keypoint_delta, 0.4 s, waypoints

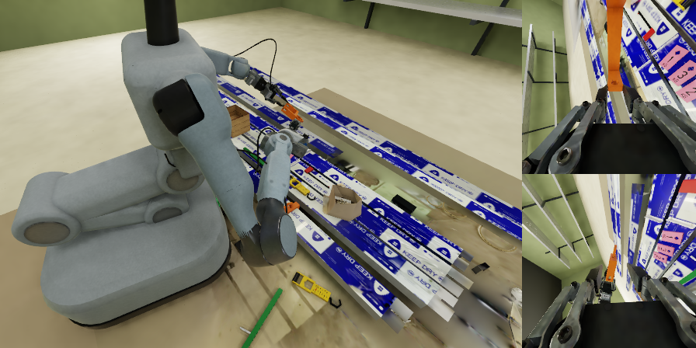R 152 587 886, 32 30 90, -38 91 -17, 47. L 133 614 1129, 81 55 -21, -58 80 -14, 26. Camera 973, 0 71 71, 100 0 0

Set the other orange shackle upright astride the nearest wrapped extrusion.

R499501506508491497501498502 L518527448537445494507467489
